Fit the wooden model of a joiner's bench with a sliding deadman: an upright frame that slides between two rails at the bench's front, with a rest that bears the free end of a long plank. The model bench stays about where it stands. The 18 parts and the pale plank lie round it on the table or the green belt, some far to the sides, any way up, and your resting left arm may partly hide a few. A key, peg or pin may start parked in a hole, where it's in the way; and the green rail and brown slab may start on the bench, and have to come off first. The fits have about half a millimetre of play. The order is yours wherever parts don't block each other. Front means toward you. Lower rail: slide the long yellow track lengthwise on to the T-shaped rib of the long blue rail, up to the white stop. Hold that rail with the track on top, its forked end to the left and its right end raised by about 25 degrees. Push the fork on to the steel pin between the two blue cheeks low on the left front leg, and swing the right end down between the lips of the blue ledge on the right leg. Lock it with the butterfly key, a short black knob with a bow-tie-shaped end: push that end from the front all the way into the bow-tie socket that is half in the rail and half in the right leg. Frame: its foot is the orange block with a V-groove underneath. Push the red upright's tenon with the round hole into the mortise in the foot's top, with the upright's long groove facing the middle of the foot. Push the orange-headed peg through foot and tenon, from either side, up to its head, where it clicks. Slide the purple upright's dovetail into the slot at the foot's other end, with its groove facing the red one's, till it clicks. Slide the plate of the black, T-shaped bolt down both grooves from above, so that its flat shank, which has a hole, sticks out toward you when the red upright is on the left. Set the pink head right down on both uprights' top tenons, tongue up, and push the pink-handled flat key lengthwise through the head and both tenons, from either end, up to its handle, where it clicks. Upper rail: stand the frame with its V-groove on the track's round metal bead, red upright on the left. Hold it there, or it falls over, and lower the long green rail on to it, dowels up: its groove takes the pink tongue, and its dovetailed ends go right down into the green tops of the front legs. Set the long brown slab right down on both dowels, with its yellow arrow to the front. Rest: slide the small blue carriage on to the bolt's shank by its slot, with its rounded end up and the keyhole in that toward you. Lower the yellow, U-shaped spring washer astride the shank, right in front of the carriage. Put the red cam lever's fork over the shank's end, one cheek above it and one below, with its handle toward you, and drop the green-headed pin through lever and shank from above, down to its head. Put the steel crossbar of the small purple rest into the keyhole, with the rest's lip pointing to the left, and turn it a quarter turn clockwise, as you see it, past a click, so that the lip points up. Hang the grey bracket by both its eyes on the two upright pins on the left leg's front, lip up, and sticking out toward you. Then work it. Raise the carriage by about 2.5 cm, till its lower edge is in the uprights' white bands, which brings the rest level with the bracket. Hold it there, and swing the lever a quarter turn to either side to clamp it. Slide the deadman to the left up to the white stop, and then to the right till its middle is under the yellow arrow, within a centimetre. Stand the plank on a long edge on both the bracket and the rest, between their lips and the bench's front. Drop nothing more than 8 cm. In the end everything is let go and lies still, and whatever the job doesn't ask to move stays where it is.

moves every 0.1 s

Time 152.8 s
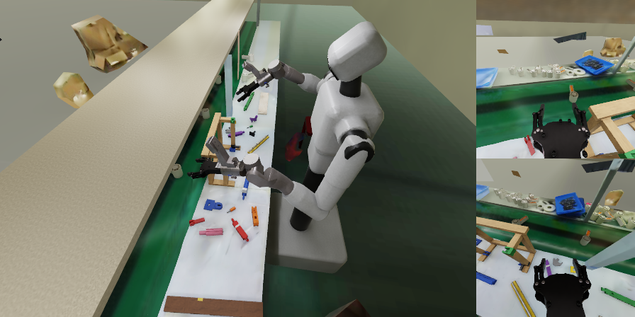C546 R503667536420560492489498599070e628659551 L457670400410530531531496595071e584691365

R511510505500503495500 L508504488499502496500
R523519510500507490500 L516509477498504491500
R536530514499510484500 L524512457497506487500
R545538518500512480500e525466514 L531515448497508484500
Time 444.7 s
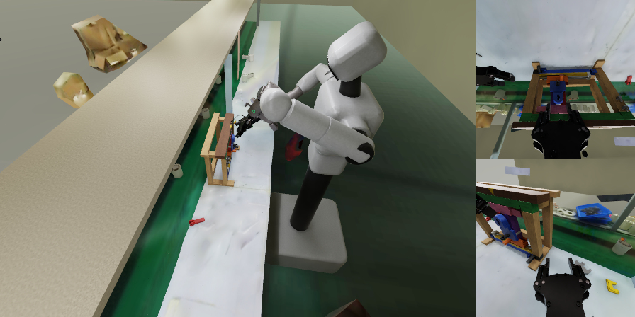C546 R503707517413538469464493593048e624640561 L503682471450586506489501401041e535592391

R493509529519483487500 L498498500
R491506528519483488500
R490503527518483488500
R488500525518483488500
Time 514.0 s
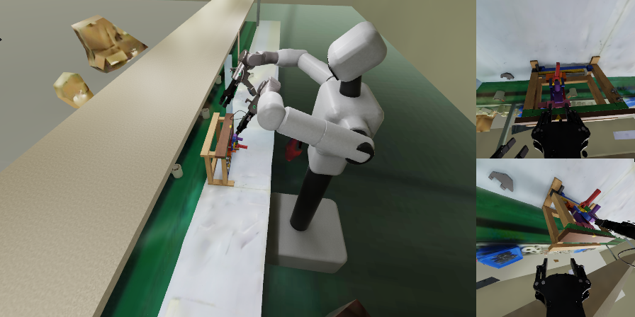C546 R482660503448573455539474412059e590620558 L503678471450587503488496401032e532599389

R524550545513482499500 L504487500
R518555541514483497500 L504492500e509480503
R512555537514485496500 L503494501e511477505
R507556531515486495500 L498495500
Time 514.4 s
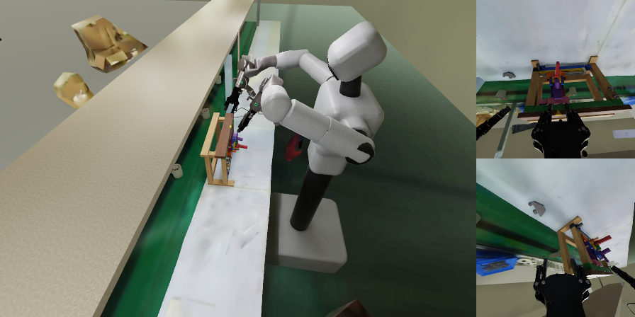C546 R490684522463584460562491422059e591620559 L505675470450586503488496401032e536591390

R504557528515487494500 L499498500
R502558525515487494500 Le508486505
R502560525515488493500 Le510483506
R502552520513490493500 L497497500
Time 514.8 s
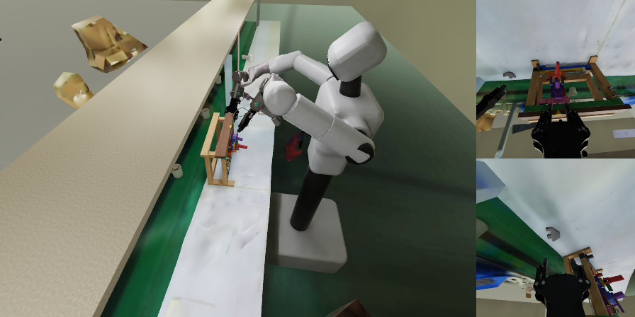C546 R490707533476593473575501434059e582621555 L505675470449586503488496401032e538587392

R501543516511491495500e473499484 L498499500
R500529511508494497500e479495487
R500518510506496497500 Le506491504
R498507504503498499500 Le506491504
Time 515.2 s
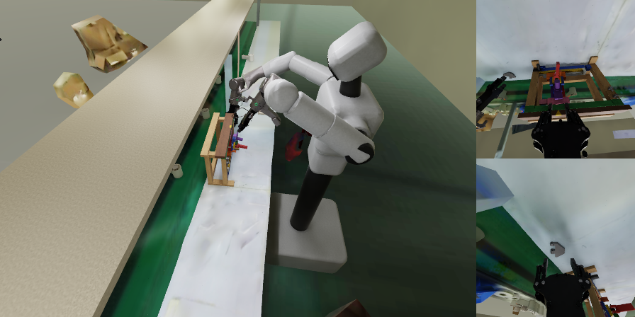C546 R491717537482596481580503440059e575621550 L505675470450586503488496401032e539586392

R499503500 L498498500
hold
hold
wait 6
R499509499
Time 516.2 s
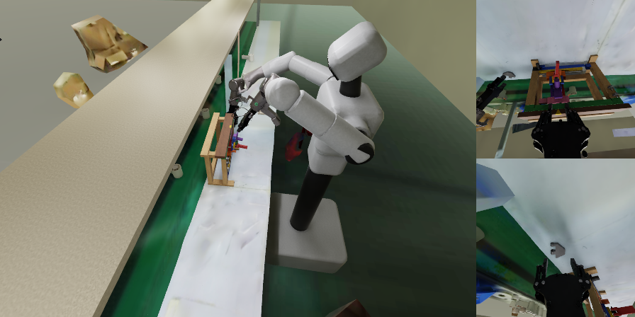C546 R490719537482597482580504441059e574621549 L505675471449586503487496401032e540585393

R497516498
R497517497
R497509498e492497494
R498507499e493495494
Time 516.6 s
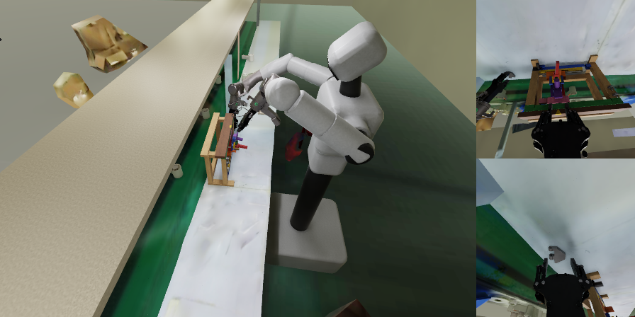C546 R490724536482597481580503441059e571623547 L505675471449586503487496401032e540585393

R497506502
R497506500
R498507499
R498507499
